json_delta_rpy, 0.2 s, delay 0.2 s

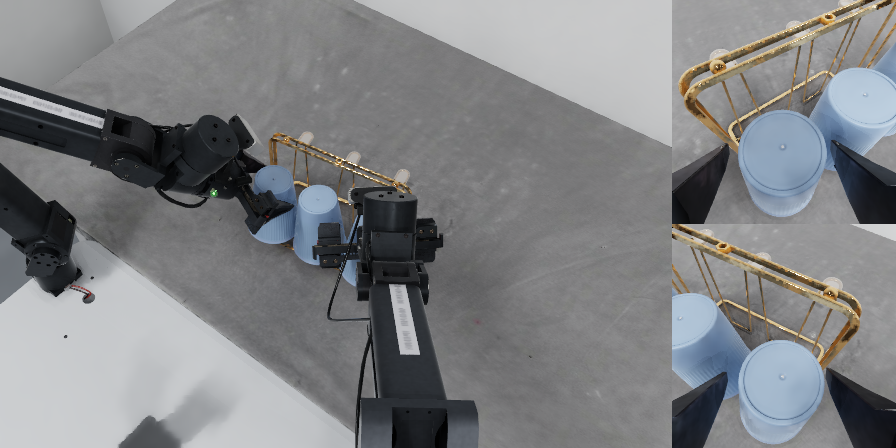R 292 -87 124, 57 49 -66, 65 -76 1, 82. L 267 78 127, 69 -30 -66, -40 -92 -1, 81. Camera -170 -358 896, 47 34 -82, 60 -80 1

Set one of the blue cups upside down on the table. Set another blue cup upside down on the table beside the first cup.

{"right": {"grip": 0.82}, "left": {"position": {"x": 0.1, "y": -0.3, "z": 0.6}, "grip": 0.81}}
